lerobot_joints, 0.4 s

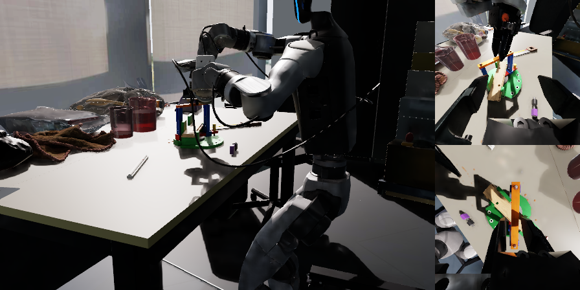R joints -100 -20 62 37 36 73 54, 358 21 127, 12 34 -93, 91 -41 -3, 23. L joints -19 67 -4 -26 -59 32 -36, 282 90 152, 44 -83 -35, -89 -47 0, 81. Camera -254 1065 312, 44 -86 -26, -89 -46 0
{"right_j1.pos": -99.8, "right_j2.pos": -20.4, "right_j3.pos": 62.1, "right_j4.pos": 37.5, "right_j5.pos": 35.9, "right_j6.pos": 73.5, "right_j7.pos": 54.1, "right_grip.pos": 28, "left_j1.pos": -18.7, "left_j2.pos": 66.9, "left_j3.pos": -4.2, "left_j4.pos": -26.3, "left_j5.pos": -58.5, "left_j6.pos": 31.7, "left_j7.pos": -36.3, "left_grip.pos": 99}

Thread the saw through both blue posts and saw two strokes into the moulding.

{"right_j1.pos": -99.8, "right_j2.pos": -20.7, "right_j3.pos": 61.4, "right_j4.pos": 36.7, "right_j5.pos": 35.9, "right_j6.pos": 74.5, "right_j7.pos": 52.9, "right_grip.pos": 27, "left_j1.pos": -18.7, "left_j2.pos": 66.9, "left_j3.pos": -4.2, "left_j4.pos": -26.3, "left_j5.pos": -58.5, "left_j6.pos": 31.7, "left_j7.pos": -36.3, "left_grip.pos": 99}
